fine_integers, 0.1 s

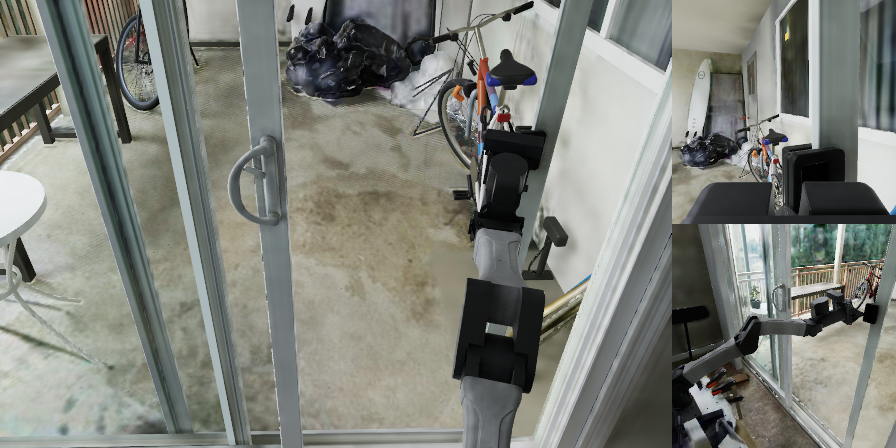R 703 -293 259, 86 -44 27, -45 -89 -2, 0. Camera -156 141 723, 82 -9 -57, -11 -99 0
70346,-29295,25942,16526,-4140,21922,0

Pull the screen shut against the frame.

68695,-31091,25825,16122,-4615,21161,0
